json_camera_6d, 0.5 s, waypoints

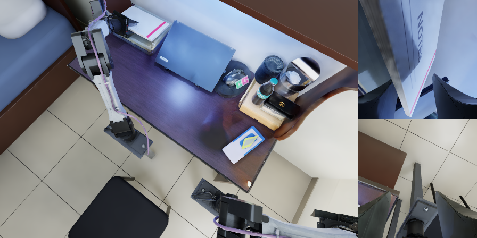R 429 339 565, 40 35 85, -18 94 -30, 62. L -229 -478 942, 45 -47 76, 31 -71 -63, 45. Camera 853, 0 -31 -95
{"right": {"position": [0.429, 0.339, 0.565], "rotation": [0.898, 0.028, -0.438, -0.178, 0.936, -0.304], "gripper": 0.062}, "left": {"position": [-0.229, -0.478, 0.942], "rotation": [-0.835, -0.522, 0.176, 0.313, -0.712, -0.629], "gripper": 0.045}}

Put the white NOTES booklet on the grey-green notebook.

{"right": {"position": [0.429, 0.339, 0.565], "rotation": [0.898, 0.028, -0.438, -0.178, 0.936, -0.304], "gripper": 0.062}, "left": {"position": [-0.257, -0.434, 0.949], "rotation": [-0.844, -0.511, 0.162, 0.335, -0.739, -0.584], "gripper": 0.045}}
